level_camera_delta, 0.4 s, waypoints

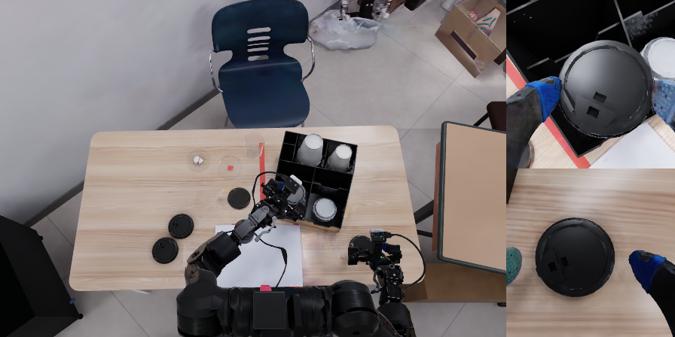R 382 1248 236, -3 81 58, 100 0 5, 94. L 129 1149 388, 49 68 55, 74 0 -67, 75. Camera 1293, 0 92 38, 100 0 0

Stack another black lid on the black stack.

R497524500500499501501 L500521503500500501487
